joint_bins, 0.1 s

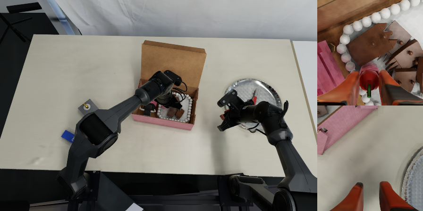R joints -11 77 -43 22 49 -57, 257 -255 129, 28 25 -93, 65 -76 0, 21. L joints -47 123 -100 -1 64 -9, 332 -19 72, 10 -7 -99, -55 -83 0, 23. Camera -5 -2 885, 37 1 -93, 2 -100 0

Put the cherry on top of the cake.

128 128 128 128 128 128 56 128 127 128 127 129 129 49
